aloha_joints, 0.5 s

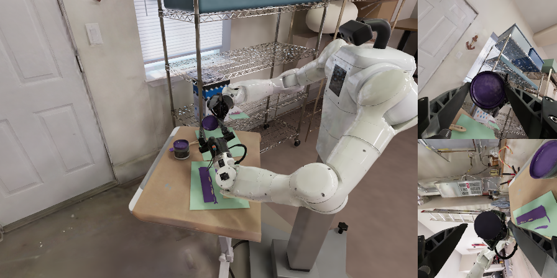R joints -59 -43 49 -81 141 51 5, 496 -65 210, 32 95 -4, -8 -2 -100, 84. L joints 49 -56 -16 -68 -99 -23 -54, 488 -17 205, 38 -83 42, -87 -16 47, 71. Camera 386 803 666, 11 -83 -54, -99 -13 0
[0.856, -0.981, -0.280, -1.193, -1.722, -0.404, -0.945, 0.83, -1.031, -0.747, 0.851, -1.422, 2.462, 0.891, 0.095, 0.99]

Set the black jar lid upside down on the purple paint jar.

[0.856, -0.981, -0.280, -1.193, -1.722, -0.404, -0.945, 0.65, -0.988, -0.746, 0.767, -1.450, 2.479, 0.824, 0.109, 1.00]
